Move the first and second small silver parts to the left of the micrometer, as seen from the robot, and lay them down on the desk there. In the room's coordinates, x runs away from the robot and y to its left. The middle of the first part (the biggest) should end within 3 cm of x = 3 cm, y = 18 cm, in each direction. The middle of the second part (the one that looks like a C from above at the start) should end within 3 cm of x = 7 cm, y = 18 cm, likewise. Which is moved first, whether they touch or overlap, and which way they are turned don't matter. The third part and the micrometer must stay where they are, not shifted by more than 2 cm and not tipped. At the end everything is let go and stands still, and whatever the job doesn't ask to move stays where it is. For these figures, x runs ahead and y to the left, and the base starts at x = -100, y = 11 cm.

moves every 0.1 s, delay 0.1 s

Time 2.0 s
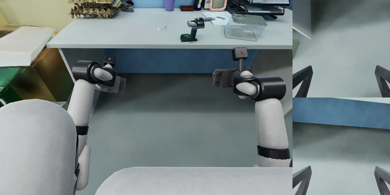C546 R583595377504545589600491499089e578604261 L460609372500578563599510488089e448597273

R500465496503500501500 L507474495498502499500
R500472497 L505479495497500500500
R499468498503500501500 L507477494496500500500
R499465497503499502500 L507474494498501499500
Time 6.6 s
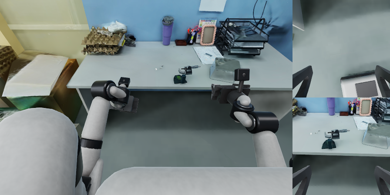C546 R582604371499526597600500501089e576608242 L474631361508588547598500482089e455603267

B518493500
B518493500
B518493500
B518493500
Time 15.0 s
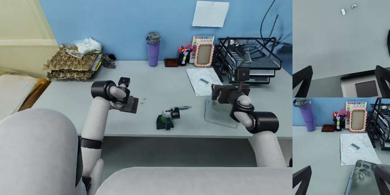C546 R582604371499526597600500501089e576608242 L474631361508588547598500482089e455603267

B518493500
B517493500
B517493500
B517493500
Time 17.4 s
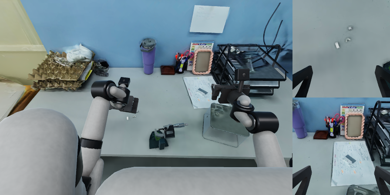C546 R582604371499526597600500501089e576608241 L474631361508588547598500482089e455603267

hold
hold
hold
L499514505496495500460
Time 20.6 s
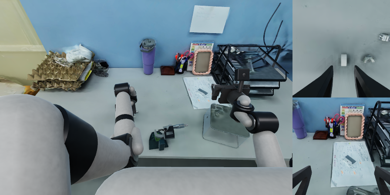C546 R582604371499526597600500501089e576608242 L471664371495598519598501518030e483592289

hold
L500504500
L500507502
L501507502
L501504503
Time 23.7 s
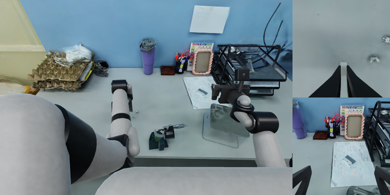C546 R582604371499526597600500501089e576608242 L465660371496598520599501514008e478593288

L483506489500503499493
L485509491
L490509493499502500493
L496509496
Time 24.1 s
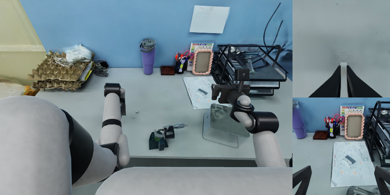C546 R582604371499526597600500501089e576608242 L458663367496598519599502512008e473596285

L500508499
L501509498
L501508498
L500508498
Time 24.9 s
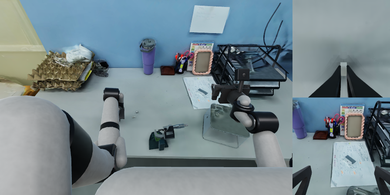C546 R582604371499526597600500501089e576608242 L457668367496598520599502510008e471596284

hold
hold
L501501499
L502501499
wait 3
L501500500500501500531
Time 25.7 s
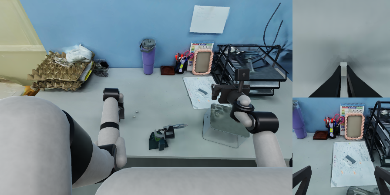C546 R582604371499526597600500501089e576608242 L457668367497598520599501510008e471596284

L500500499500501500531
L500500500500500500525
L501499500500500500506
hold
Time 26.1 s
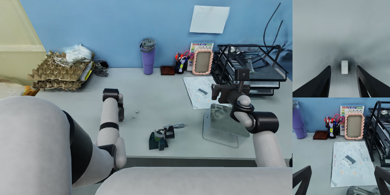C546 R582604371499526597600500501089e576608242 L457668367497598520599501510036e472597284

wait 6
L507488502500498500500
L515477504500496500500
L526476509501495500500
L532483511501494500500
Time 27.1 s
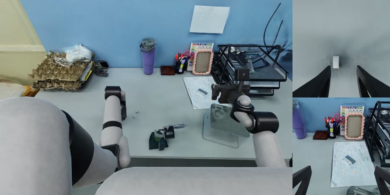C546 R582604371499526597600500501089e576608242 L463663368497598520599500514036e476596285

L526490508500495500500
L524495507500496500500
L518499506500495501500
L517499506500496501500
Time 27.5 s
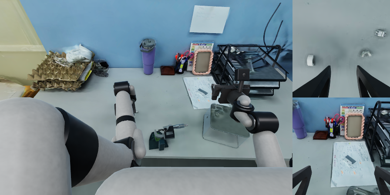C546 R582604371499526597600500501089e576608242 L472662370496598519598500521036e486593288

L517497507500497500500
L510496507
L505498505500498502500
L504500504500497502500e513488507
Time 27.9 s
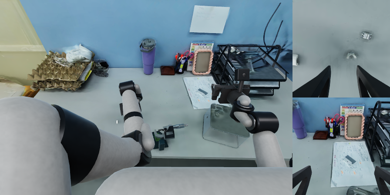C546 R582604371499526597600500501089e576608242 L478662372496598519597499524036e491589290

L504501504500497501500e513487507
L508500505501498499500
L509499507501498500500
L505501505
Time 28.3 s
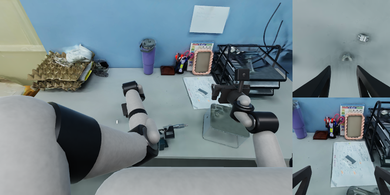C546 R582604371499526597600500501089e576608242 L480663373495598519596499528036e494586292

L503499503
L500496503
L498496502
L498497502
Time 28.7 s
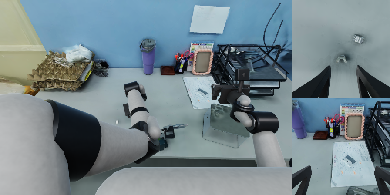C546 R582604371499526597600500501089e576608242 L481664373495598519596500528036e495585293

L498497501
L498497502
L498498501
L498498501
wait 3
L499503501
L499506501
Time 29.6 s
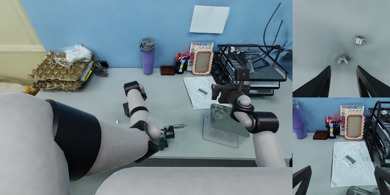C546 R582604371499526597600500501089e576608242 L481664374494598519596500529036e495584294

L500507501
L499507501
L499507501
L501506502
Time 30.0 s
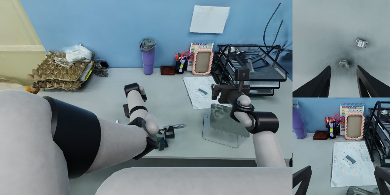C546 R582604371499526597600500501089e576608242 L481667374493598519596501528036e493583295

L500506502
L500503501
Le502495502
Le503496501
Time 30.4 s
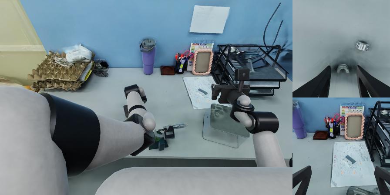C546 R582604371499526597600500501089e576608242 L480669374493598518596501528036e492581297

L502498501
L504499501
L503500500
hold
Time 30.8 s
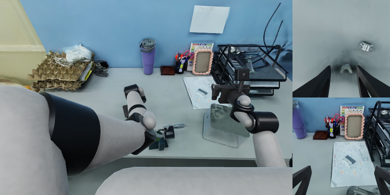C546 R582604371499526597600500501089e576608242 L480669374493598518596502529037e492581297

hold
hold
hold
L500499500500499500463
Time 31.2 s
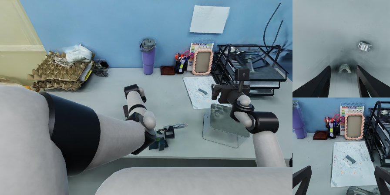C546 R582604371499526597600500501089e576608242 L480669374493598519596501529037e492581297

L500499500500499500463
L500499500500500500477
L500499501500500500485
L500499500500500500485
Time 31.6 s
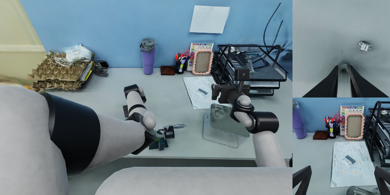C546 R582604371499526597600500501089e576608242 L480669374493598519596501529016e492581297

L501499501500500500485
hold
hold
hold
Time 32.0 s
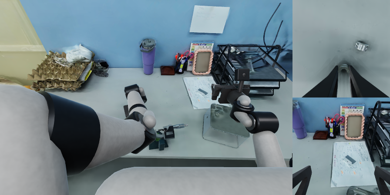C546 R582604371499526597600500501089e576608242 L481669375494598519596500528016e493581297

hold
L494489500
L490479500
L480478502
L477486500
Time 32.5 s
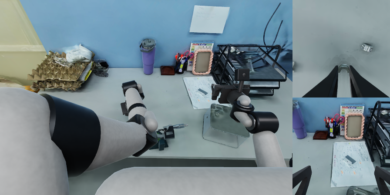C546 R582604371499526597600500501089e576608242 L477663376493598519596501529016e493582296

L468495498
L461497500
L475498501
L483501502
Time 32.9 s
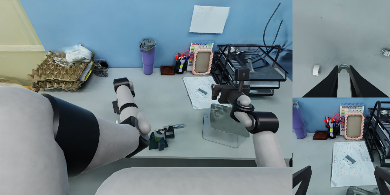C546 R582604371499526597600500501089e576608242 L464661376492598519596502529016e487583296

L486507499
L483507500
L486503501
L494504502
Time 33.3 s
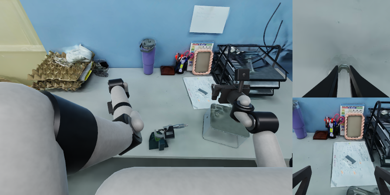C546 R582604371499526597600500501089e576608242 L459663375492598518596502529016e483582298

L497506502
L498507501
L496506500
L495505501
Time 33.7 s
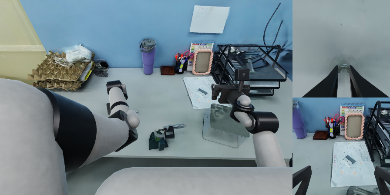C546 R582604371499526597600500501089e576608242 L459666376494598518596500528016e481581299

L496505501
L495504500
L496501500
hold
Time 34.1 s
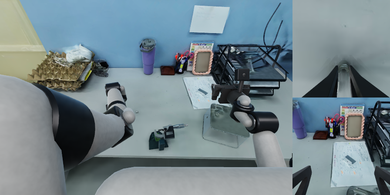C546 R582604371499526597600500501089e576608242 L457668376494598518596501528016e478579300

hold
hold
L500499500500500500517
L500499500500500500517
L500499500500500500515
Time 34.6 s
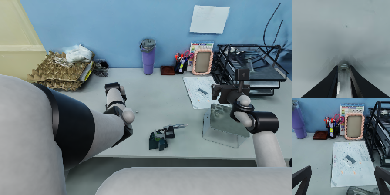C546 R582604371499526597600500501089e576608242 L457668376494598518596501528022e478579300

hold
hold
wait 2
L500485498503500500500
L500470497506500501500
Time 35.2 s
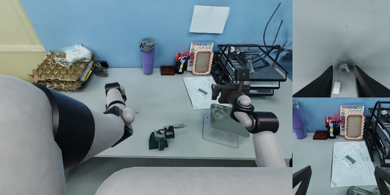C546 R582604371499526597600500501089e576608242 L456666376493598520596501529030e481582297

L503465490511499503500
L507473480513500503500
L503479470514499503500
L498479466514499504500
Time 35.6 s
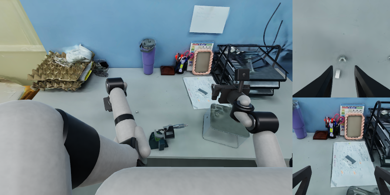C546 R582604371499526597600500501089e576608242 L458649374488591540596500528030e489596283

L497490476507499503500
L499502487
L500504496
hold
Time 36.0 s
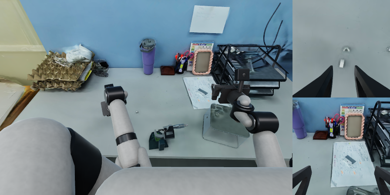C546 R582604371499526597600500501089e576608242 L457646369486587547596500529030e491603273

hold
hold
hold
hold
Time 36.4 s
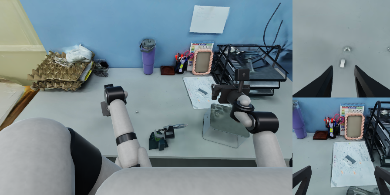C546 R582604371499526597600500501089e576608242 L457646368486587546596500529030e491603273

hold
hold
hold
hold
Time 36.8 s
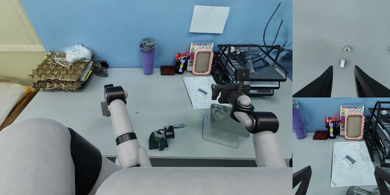C546 R582604371499526597600500501089e576608242 L457646368486588546596500529030e491603273

hold
hold
hold
hold
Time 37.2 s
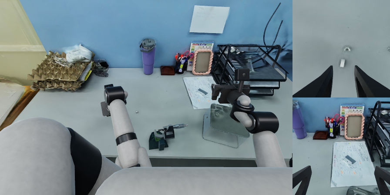C546 R582604371499526597600500501089e576608242 L457646368486588546596500529030e491603273

hold
hold
hold
hold
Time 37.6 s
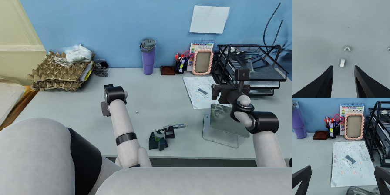C546 R582604371499526597600500501089e576608242 L457646368486588546596500529030e491603273

done
